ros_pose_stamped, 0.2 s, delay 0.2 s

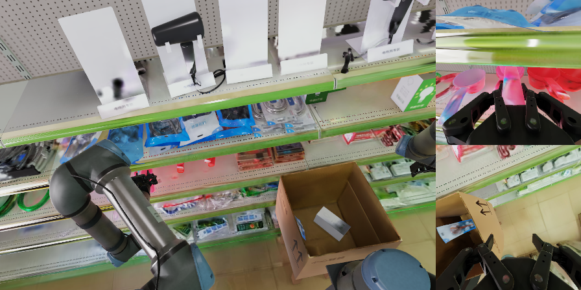R 376 -788 -129, 8 -3 -100, -34 -94 0, 87. L 622 417 -114, 92 11 -37, 11 -99 -1, 46. Camera -84 46 914, 62 0 -79, -13 -99 -10
right_pose: {position: {x: 0.3759, y: -0.7882, z: -0.1291}, orientation: {x: 0.984, y: -0.171, z: 0.041, w: 0.008}}
right_gripper: {position: 0.0872}
left_pose: {position: {x: 0.6223, y: 0.4174, z: -0.1139}, orientation: {x: -0.827, y: -0.045, z: -0.559, w: 0.036}}
left_gripper: {position: 0.0461}

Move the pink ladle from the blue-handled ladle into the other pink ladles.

right_pose: {position: {x: 0.3758, y: -0.7882, z: -0.1292}, orientation: {x: 0.984, y: -0.172, z: 0.041, w: 0.008}}
right_gripper: {position: 0.0874}
left_pose: {position: {x: 0.6238, y: 0.4172, z: -0.1506}, orientation: {x: -0.839, y: -0.048, z: -0.541, w: 0.031}}
left_gripper: {position: 0.0059}
